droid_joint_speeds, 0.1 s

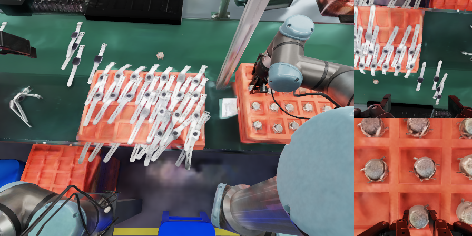R joints 73 -84 120 -128 -89 -105, 493 -312 87, 4 0 -100, -100 2 -4, 33. L joints 73 -127 111 -102 -82 -15, 368 370 416, 49 0 -87, -1 100 0, 88. Camera 76 -5 737, 39 1 -92, 1 -100 -1

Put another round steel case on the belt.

[0.00, -0.05, -0.06, 0.12, -0.01, 0.00, 0.88, 0.00, 0.00, 0.00, 0.00, 0.00, 0.00, 0.00]
